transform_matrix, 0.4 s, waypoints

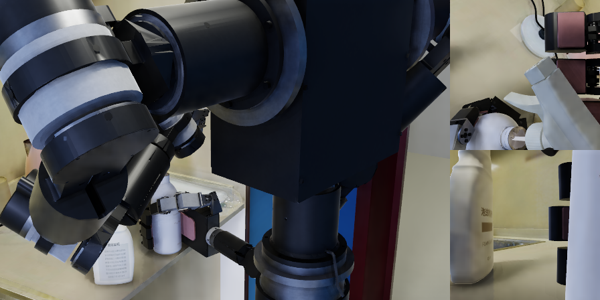R 531 -36 111, 61 26 75, 72 22 -66, 12, tips -22 94 157, -25 110 139, -35 128 114, -30 149 91. L 537 -98 255, 16 -80 -58, -96 -25 8, 13, tips -21 -99 156, -23 -127 144, -39 -130 108, -40 -146 81. Base. Camera -518 816 757, 64 -69 -34, -73 -68 0
right matrix: 0.339 0.719 0.606 0.531 -0.939 0.220 0.263 -0.036 0.056 -0.659 0.750 0.111; gripper: 0.012; thumb: -0.022 0.094 0.157; index: -0.025 0.110 0.139; middle: -0.035 0.128 0.114; ring: -0.030 0.149 0.091
left matrix: 0.212 -0.964 0.157 0.537 -0.545 -0.250 -0.800 -0.098 0.811 0.084 -0.578 0.255; gripper: 0.013; thumb: -0.021 -0.099 0.156; index: -0.023 -0.127 0.144; middle: -0.039 -0.130 0.108; ring: -0.040 -0.146 0.081
base: 0.000 0.000 0.000

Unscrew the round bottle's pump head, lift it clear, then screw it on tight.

right matrix: 0.340 0.719 0.606 0.531 -0.939 0.221 0.264 -0.036 0.056 -0.659 0.750 0.111; gripper: 0.011; thumb: -0.022 0.094 0.158; middle: -0.034 0.128 0.114
left matrix: 0.215 -0.964 0.156 0.536 -0.543 -0.251 -0.801 -0.098 0.812 0.088 -0.577 0.249; gripper: 0.012; index: -0.024 -0.127 0.145; middle: -0.039 -0.129 0.108
